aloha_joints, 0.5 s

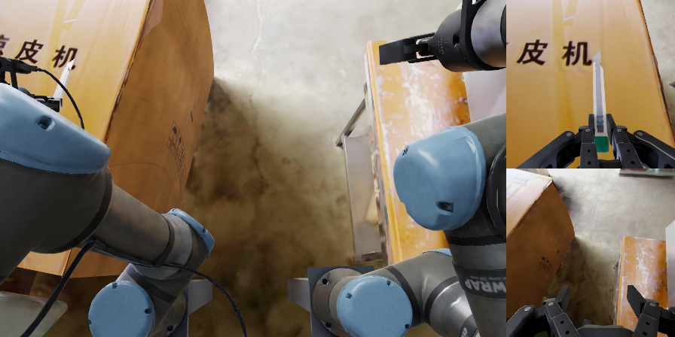R joints -73 -56 -112 -73 88 7, 392 -259 518, 49 10 -87, 16 -99 -2, 82. L joints -36 -100 -126 -30 65 61, 492 486 196, 49 -9 -87, -17 -99 1, 20. Camera 66 -5 970, 30 -1 -95, -2 -100 1
[-0.622, -1.744, -2.204, -0.525, 1.132, 1.061, 0.23, -1.280, -0.985, -1.949, -1.279, 1.539, 0.120, 0.94]

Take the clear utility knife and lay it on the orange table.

[-0.751, -1.567, -2.123, -0.905, 1.085, 1.341, 0.00, -1.324, -1.168, -1.988, -1.082, 1.752, -0.297, 0.79]
